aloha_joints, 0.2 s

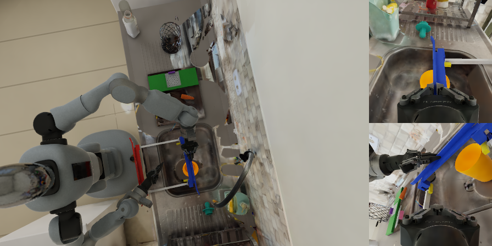R joints 96 -59 -162 131 96 -30 31, 414 -57 47, 68 60 -42, 1 -58 -82, 0. L joints 147 72 -71 -61 -94 -3 52, 572 -69 50, -6 -76 -64, -100 0 10, 7. Camera 537 16 1456, 3 9 -100, 98 -19 1
[2.566, 1.250, -1.234, -1.068, -1.637, -0.055, 0.904, 0.07, 1.679, -1.034, -2.822, 2.279, 1.672, -0.531, 0.534, 0.00]

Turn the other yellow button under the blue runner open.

[2.590, 1.241, -1.265, -1.061, -1.604, -0.041, 0.901, 0.00, 1.679, -1.034, -2.822, 2.279, 1.672, -0.531, 0.534, 0.00]
